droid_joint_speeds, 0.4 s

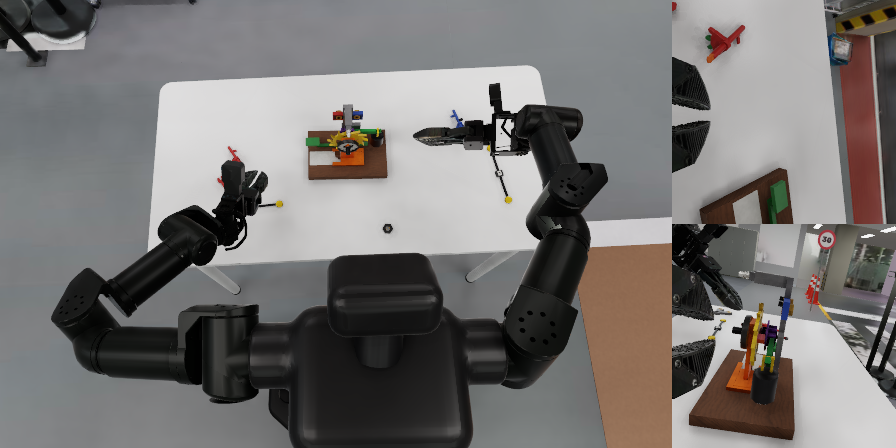R joints -74 -34 84 -33 -92 60 67, 547 -157 174, 14 95 -28, 17 -31 -94, 18. L joints -16 73 -44 -119 78 15 31, 488 269 91, 77 -17 -62, -19 -98 2, 10. Camera -24 57 1250, 30 0 -95, -2 -100 -1

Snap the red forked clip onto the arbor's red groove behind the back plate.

[0.00, 0.00, 0.00, 0.00, 0.00, 0.00, 0.00, 0.81, 0.24, -0.09, 0.08, -0.06, 0.10, -0.24, 0.55, 0.89]
